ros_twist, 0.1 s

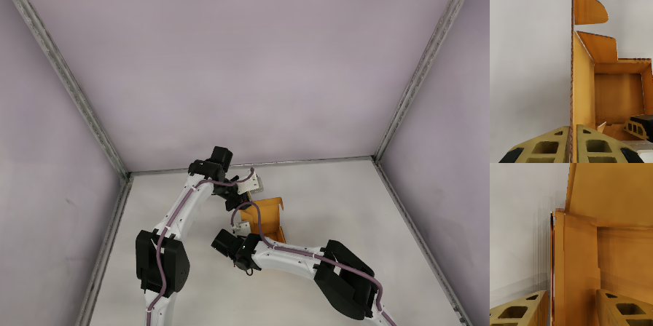R 342 55 28, 53 -6 -85, 10 -99 13, 31. L 437 39 173, 5 -61 -79, -99 -10 1, 1. Camera -41 63 884, 68 -2 -73, -7 -100 -3

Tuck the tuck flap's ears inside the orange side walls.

right_twist: {linear: {x: -0.001, y: 0.005, z: -0.019}, angular: {x: 0.15, y: 0.06, z: 0.00}}
right_gripper: {position: 0.021}
left_twist: {linear: {x: 0.000, y: 0.000, z: 0.000}, angular: {x: 0.00, y: 0.00, z: 0.00}}
left_gripper: {position: 0.000}
